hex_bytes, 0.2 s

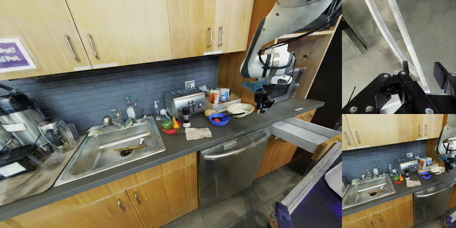R 517 325 611, 6 100 6, 9 -6 99, 41. Camera 600, -5 43 90, 99 12 0

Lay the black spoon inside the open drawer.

A678857D981086A87D85E
